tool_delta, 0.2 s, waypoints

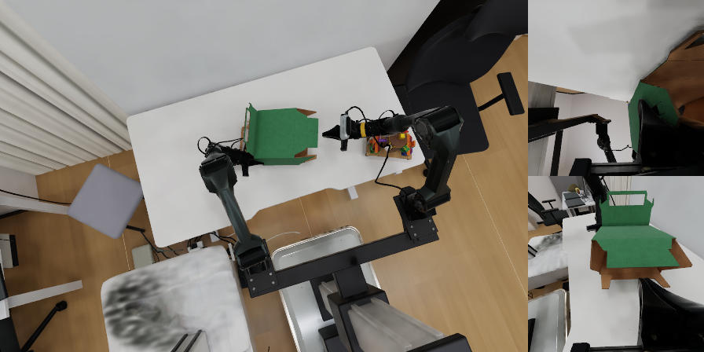R 248 1087 395, -85 53 5, 6 1 100, 0. L -10 1204 312, 80 60 -4, 6 -1 100, 3. Camera 1255, 0 98 21, 100 0 0

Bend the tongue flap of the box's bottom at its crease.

R500500500 L500496504501496498497
